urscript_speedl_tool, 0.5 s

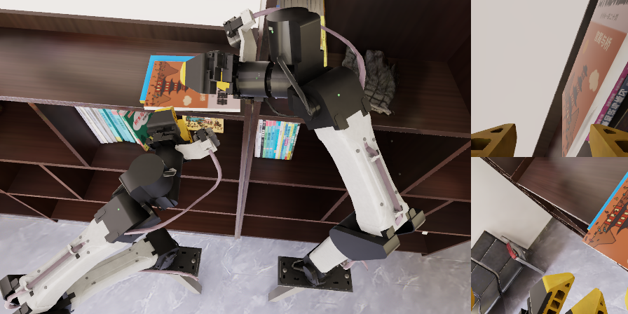R -54 362 383, -89 30 35, 46 67 58, 93. L -123 474 378, 3 -6 100, 29 96 5, 44. Camera 950, 1 86 51, 100 -2 0

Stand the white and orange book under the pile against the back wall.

speedl(in_tool([-0.002, 0.001, 0.002, 0.00, -0.01, 0.01]), a=5) # right
rq_move(0) # right
speedl(in_tool([0.023, 0.020, 0.055, -0.06, 0.03, 0.21]), a=5) # left
rq_move(136) # left
